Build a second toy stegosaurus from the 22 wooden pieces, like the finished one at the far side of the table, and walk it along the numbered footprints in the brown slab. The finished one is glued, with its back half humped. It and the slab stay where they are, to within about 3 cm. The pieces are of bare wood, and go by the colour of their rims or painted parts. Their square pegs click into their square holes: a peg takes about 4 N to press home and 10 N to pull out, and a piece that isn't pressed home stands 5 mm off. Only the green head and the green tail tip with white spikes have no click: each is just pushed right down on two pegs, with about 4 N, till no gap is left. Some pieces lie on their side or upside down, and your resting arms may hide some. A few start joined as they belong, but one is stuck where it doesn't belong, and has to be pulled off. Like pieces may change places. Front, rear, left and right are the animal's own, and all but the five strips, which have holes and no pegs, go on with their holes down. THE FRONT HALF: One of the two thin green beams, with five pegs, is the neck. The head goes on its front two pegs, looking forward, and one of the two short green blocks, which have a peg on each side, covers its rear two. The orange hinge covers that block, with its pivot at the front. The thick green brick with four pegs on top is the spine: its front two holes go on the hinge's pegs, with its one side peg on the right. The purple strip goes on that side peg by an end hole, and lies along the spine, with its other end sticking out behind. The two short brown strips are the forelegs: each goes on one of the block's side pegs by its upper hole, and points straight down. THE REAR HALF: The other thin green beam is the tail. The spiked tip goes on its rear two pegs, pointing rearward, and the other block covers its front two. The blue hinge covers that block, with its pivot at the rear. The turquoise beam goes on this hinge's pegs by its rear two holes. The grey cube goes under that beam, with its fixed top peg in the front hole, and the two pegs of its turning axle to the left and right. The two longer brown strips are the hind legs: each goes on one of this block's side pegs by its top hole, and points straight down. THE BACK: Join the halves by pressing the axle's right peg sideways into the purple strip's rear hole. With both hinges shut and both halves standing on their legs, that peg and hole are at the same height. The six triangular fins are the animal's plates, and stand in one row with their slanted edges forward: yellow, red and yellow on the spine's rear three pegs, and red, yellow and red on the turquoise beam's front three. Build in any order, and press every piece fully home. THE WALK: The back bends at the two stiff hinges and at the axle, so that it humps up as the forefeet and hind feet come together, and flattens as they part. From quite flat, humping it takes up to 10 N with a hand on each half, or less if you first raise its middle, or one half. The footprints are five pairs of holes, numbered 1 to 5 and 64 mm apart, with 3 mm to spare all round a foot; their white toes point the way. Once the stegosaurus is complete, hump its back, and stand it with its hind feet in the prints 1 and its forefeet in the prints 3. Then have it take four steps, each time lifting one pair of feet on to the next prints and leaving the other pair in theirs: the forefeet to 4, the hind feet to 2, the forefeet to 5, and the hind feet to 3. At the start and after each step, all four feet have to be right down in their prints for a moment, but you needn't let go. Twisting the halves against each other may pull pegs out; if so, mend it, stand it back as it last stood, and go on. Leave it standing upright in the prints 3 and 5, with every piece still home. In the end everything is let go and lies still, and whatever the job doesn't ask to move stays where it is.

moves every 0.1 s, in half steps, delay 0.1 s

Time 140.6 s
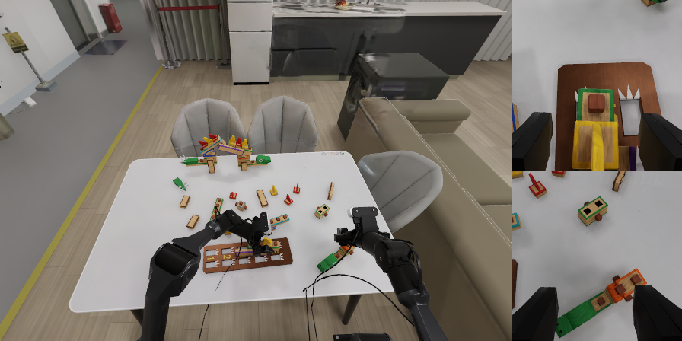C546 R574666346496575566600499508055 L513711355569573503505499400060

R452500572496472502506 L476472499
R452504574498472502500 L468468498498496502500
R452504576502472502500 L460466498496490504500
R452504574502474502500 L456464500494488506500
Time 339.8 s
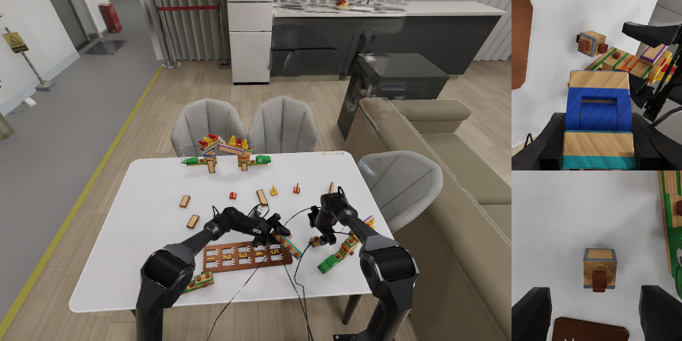C546 R559706360500600504529504405060 L525689347584554501552418524032

R504500468490502499500 L517490451531536486490
R504492466490500499500 L517490451533534486490
R504488464490500499500 L517490451533534486490
R504488464490500499500 L517492451529532485490
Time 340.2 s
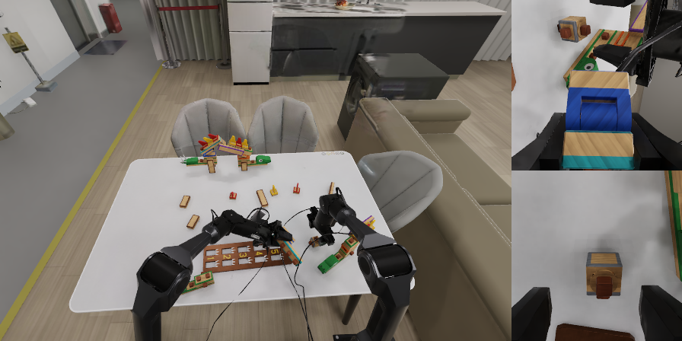C546 R559707360500600504529504404060 L526687343587550498550413498032

R504488464490500499500 L516496455525528485490
R504486470492500500500 L514500463515522489490
R503486478 L514502465511520489490
R503490486 L512502465511518489490
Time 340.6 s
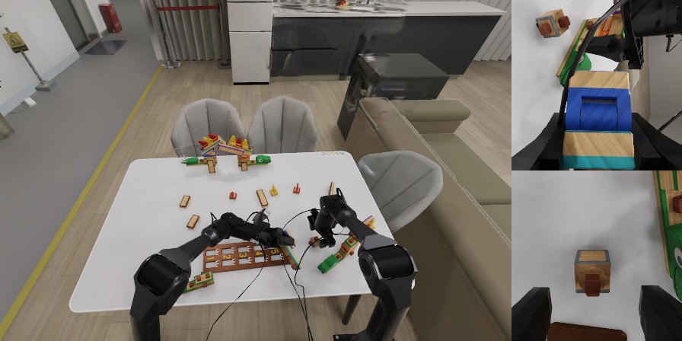C546 R559707357500600501528501404060 L527685340588547496545413480032

R500496494 L512502465511518489490
L512504465511518489490
L512510469506518490490
L512516469504516490490
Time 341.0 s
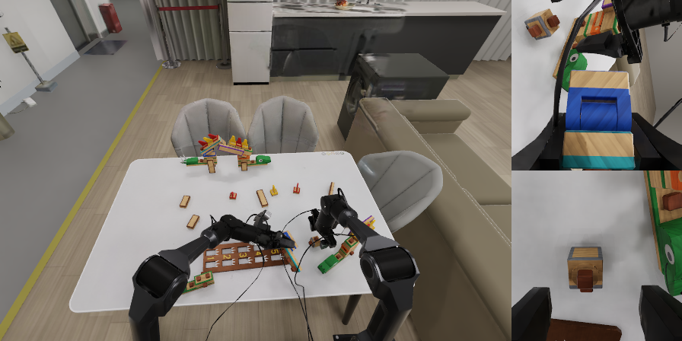C546 R559706356500600500528500404060 L527685338589545496542414469032

L511516473500514492490
L511514475496510494490
L511512475492510494490
L509514476490508494490
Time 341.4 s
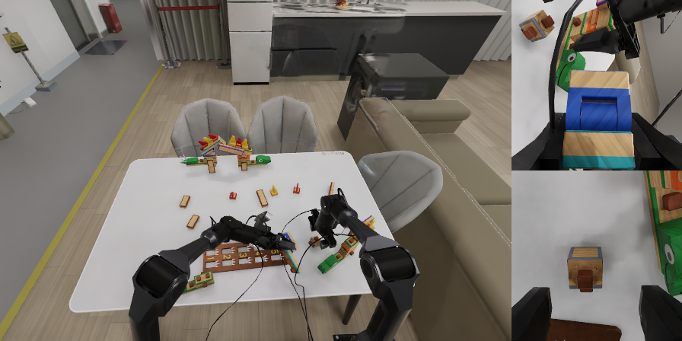C546 R559706356500600500528500404060 L528685337590544495540415465032

L509512476490508496490
L509514476490508496490
L509512480492508496490
L505508486494506498490
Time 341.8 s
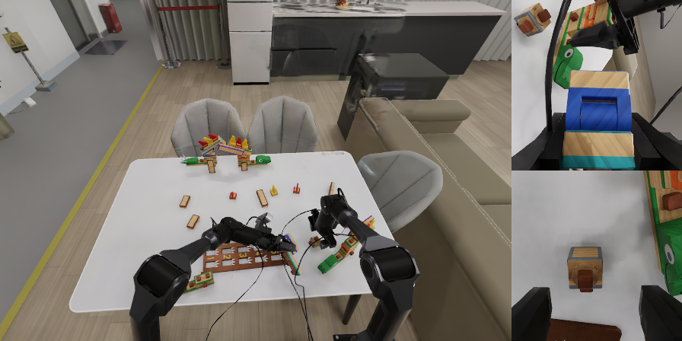C546 R559706356500600500528500404060 L528686335590542492538414467032

L502504494
hold
hold
hold
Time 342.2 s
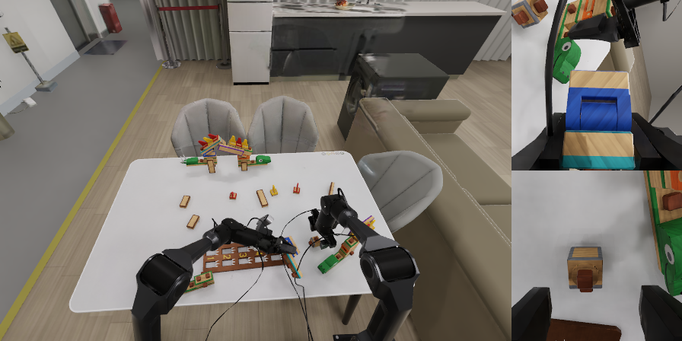C546 R559706356500600500529500404060 L529687334590542490537413468032

hold
R500514508500498498500
R501526518
R501538518
R501542514
R501530512
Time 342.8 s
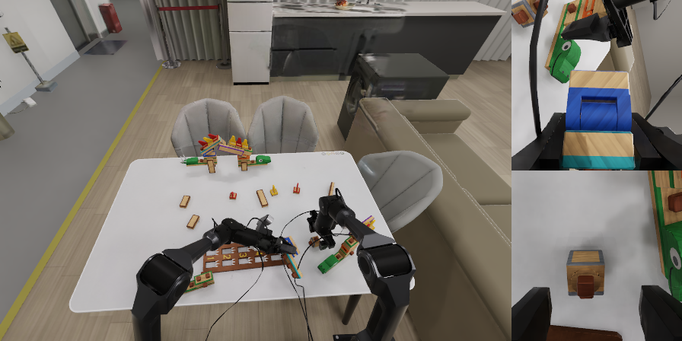C546 R559710357500600499529499404060 L529687334590542490537413468032

R504528506
R504528502
R504530502
R504530502
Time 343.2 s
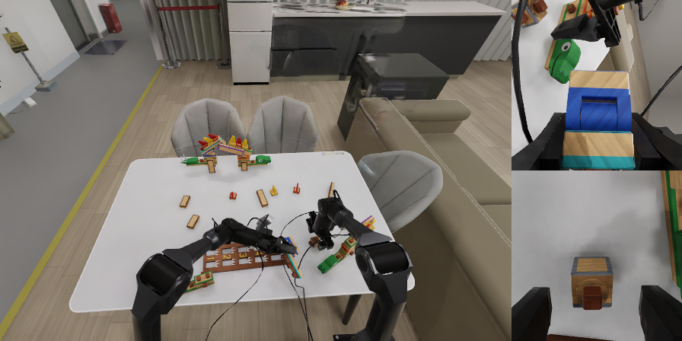C546 R559713358500600499529499404060 L529687334590542490537413467032

R504522502
R504520502
R504522500
R504526500
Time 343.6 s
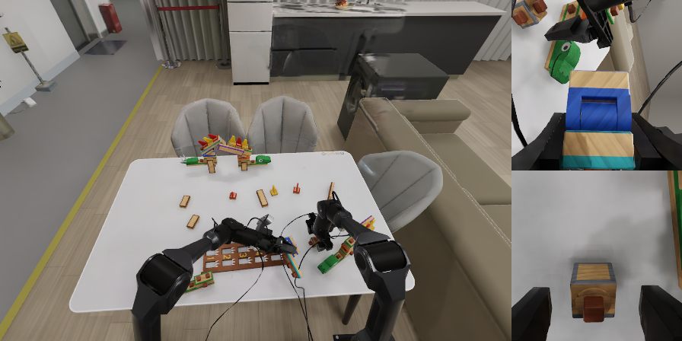C546 R559716358500600500529500404060 L529687334590542490537413467032

R504522500
R504514500
R504510500
R504508500
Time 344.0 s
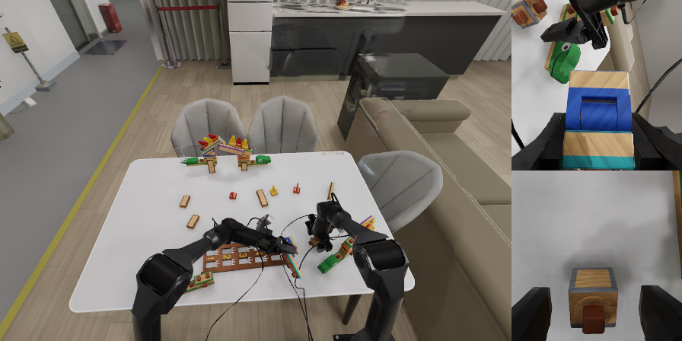C546 R559718358500600500529500404060 L529687334590542490537413467032

R504508500
R504508500
R504508500
R502504500
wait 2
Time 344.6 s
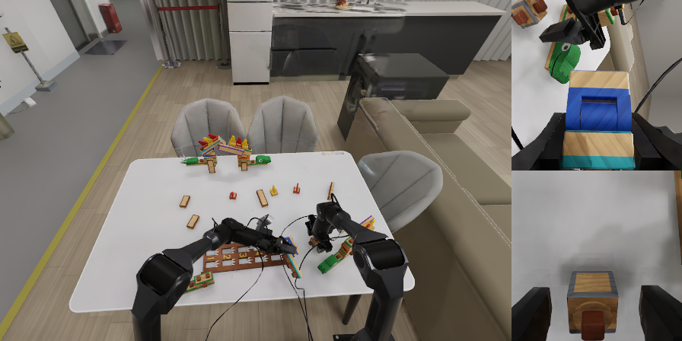C546 R559718358500600500529499404060 L529687334590542490537413467032

hold
hold
R500500500500500500460
R500500500500500500460
R500490500500500500460
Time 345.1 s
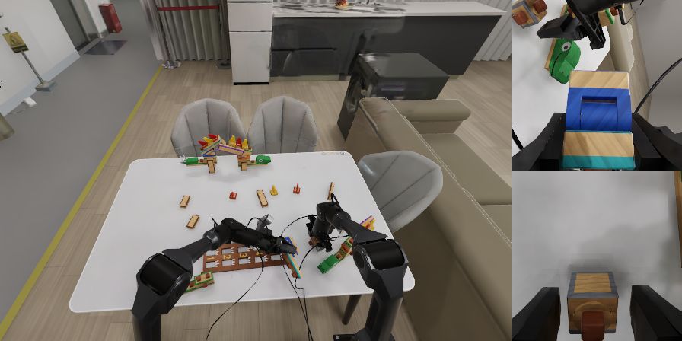C546 R559718358501600500530500404031 L529687334590542490537413467032

R500480500500500500470
R491456488504496506471
R483430479507492510471
R472414461517486521490
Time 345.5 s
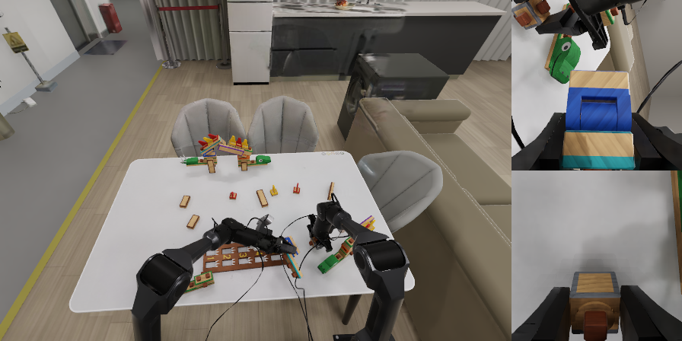C546 R559714357500600502531502405031 L529687334590542490537413467032

R465412444523480527490
R463422434526476531490
R467428438530476532490
R473444445535478530490
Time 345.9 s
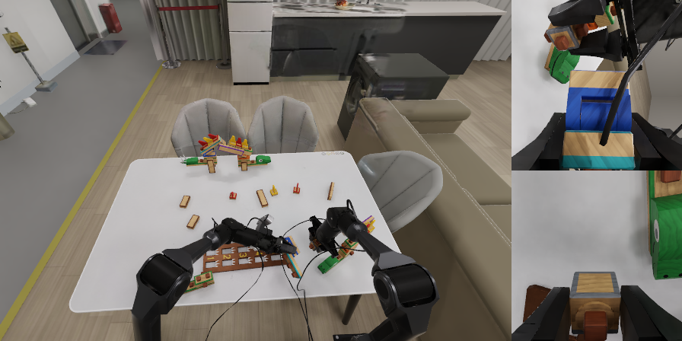C546 R554701345484598512542517411031 L529687334590542490537413467032

R475454447537480528490
R478472455533484524490
R478484463531488520490
R473496471527492515490
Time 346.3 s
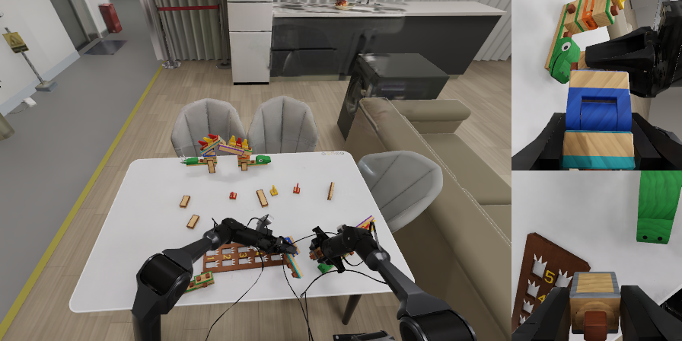C546 R551697334470592524549537421031 L529687334590542490537413467032

R471500477521496513490
R475500489515500511490
R474496495512502509490
R474494499508502506490
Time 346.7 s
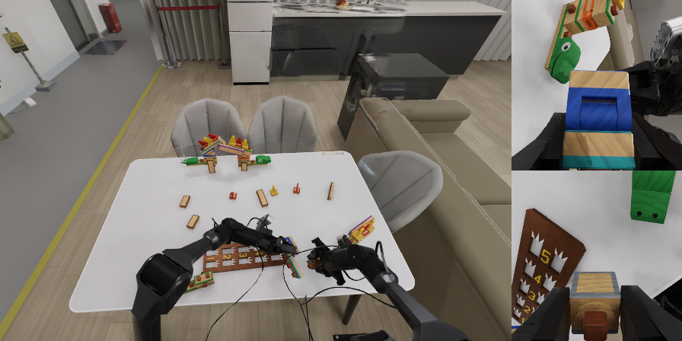C546 R548698328466589530550544426031 L529687334590542490537413467032

R476492503506504506490
R480494505504506504490
R482494507504506504490
R482494507504506504490
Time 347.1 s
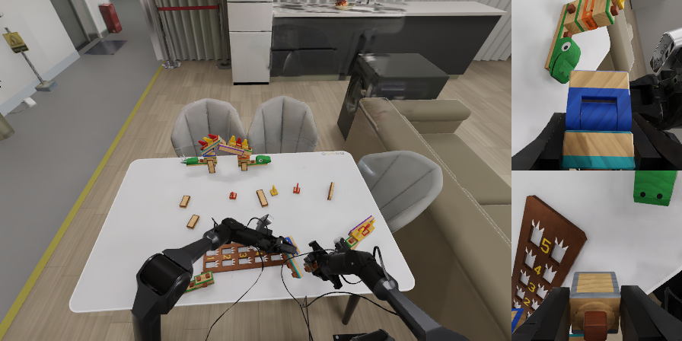C546 R545697326465589531550545426031 L529687334590542490537413467032

R483494511504506504490
R483494511504506504490
R484494509506504504490
R483494511506504504490
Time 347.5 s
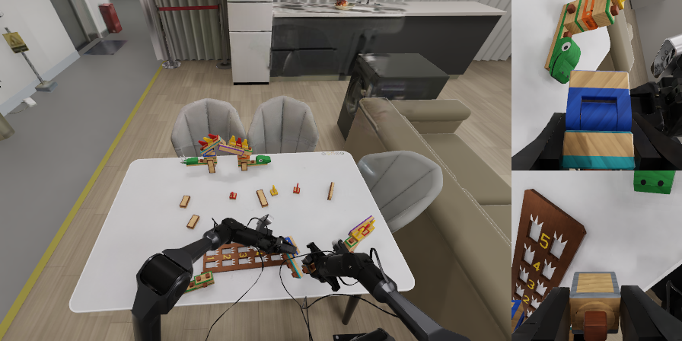C546 R543697324465589531550545426031 L529687334590542490537413467032

R487494513506504504490
R491494516504504504490
R493496518504504504490
R495496518504504504490
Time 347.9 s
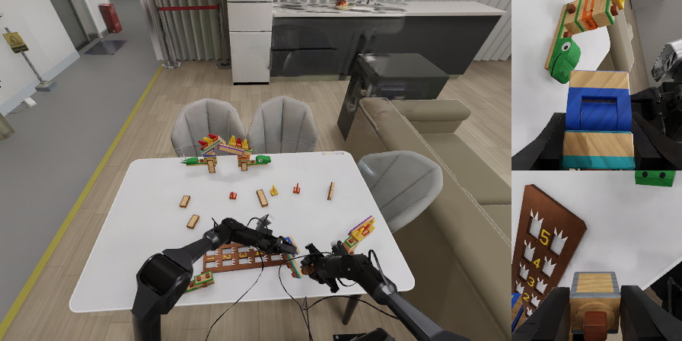C546 R543697324465588531550546426031 L529687334590542490537413467032

R495496518504504504490
R495496518504504504490
R495496516504504504490
R495498512
R497500510
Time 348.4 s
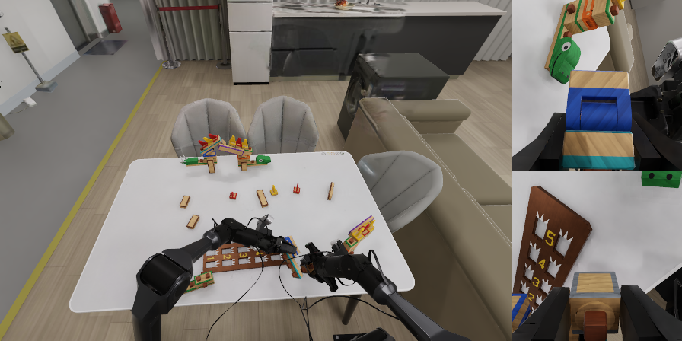C546 R542696325464587533548548427031 L529687334590542490537413467032

R500500506
hold
hold
hold
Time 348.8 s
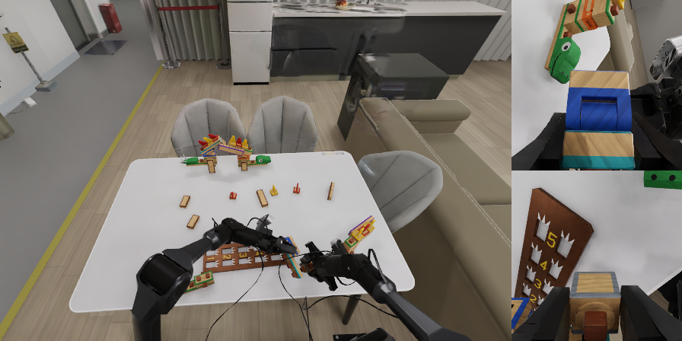C546 R542696326464587533548548426031 L529687334590542490537413467032

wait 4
R498500498
R494500496
R492498496
R490498496
R492496496
